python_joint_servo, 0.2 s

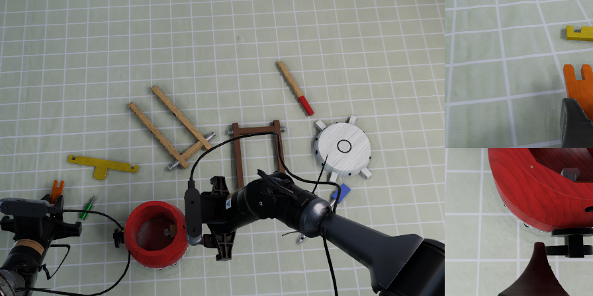R joints 47 105 -71 33 39 -68, 240 71 80, 0 50 -87, 100 4 2, 47. L joints 32 97 -16 45 -47 -11, 315 356 30, 82 -10 -57, -12 -99 0, 19. Camera -5 42 1074, 37 -2 -93, -4 -100 0
right.servo_j([0.820, 1.829, -1.243, 0.577, 0.688, -1.186])
right.gripper.move(0.047)
left.servo_j([0.554, 1.701, -0.280, 0.793, -0.818, -0.190])
left.gripper.move(0.019)

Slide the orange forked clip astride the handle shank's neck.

left.servo_j([0.563, 1.598, -0.299, 0.898, -0.732, -0.332])
left.gripper.move(0.000)
